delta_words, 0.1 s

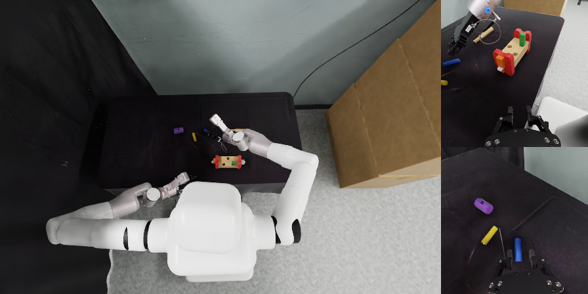R -42 1127 514, -61 61 51, 64 0 77, 34. L -124 1118 223, 71 57 42, 50 1 -86, 26. Camera 1189, 1 94 35, 100 -1 0

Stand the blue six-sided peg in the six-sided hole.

R left 8 down 28 away 1 tipright 1 open 1 L right 0 open 1
